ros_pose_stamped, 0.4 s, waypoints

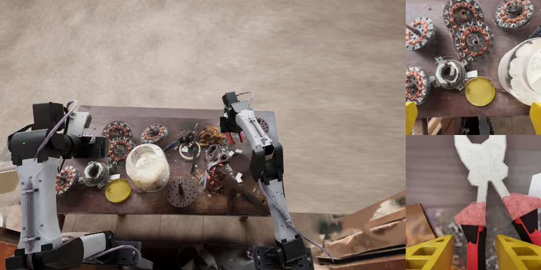R 541 -127 14, 23 8 -97, 6 -100 -7, 33. L 270 349 318, 46 0 -89, -1 -100 -1, 94. Camera -82 -17 987, 52 1 -85, 3 -100 1
right_pose: {position: {x: 0.5414, y: -0.1266, z: 0.0140}, orientation: {x: -0.992, y: -0.028, z: -0.116, w: 0.036}}
right_gripper: {position: 0.0330}
left_pose: {position: {x: 0.2701, y: 0.3491, z: 0.3175}, orientation: {x: -0.971, y: 0.004, z: -0.238, w: 0.003}}
left_gripper: {position: 0.0940}

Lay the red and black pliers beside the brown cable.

right_pose: {position: {x: 0.5380, y: -0.1289, z: 0.0292}, orientation: {x: -0.993, y: -0.022, z: -0.108, w: 0.032}}
right_gripper: {position: 0.0000}
left_pose: {position: {x: 0.2701, y: 0.3491, z: 0.3176}, orientation: {x: -0.971, y: 0.004, z: -0.239, w: 0.003}}
